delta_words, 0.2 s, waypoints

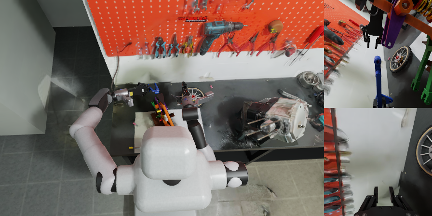R 131 960 663, -6 39 92, 9 92 -39, 23. L -70 1019 686, 93 12 35, 10 83 -55, 10. Camera 1152, 1 88 47, 100 -1 0

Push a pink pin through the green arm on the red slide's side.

R right 14 down 7 away 7 tipnear 2 cw 8 tipleft 5 open 1 L right 2 down 20 near 16 tipnear 7 ccw 1 tipright 6 close 10
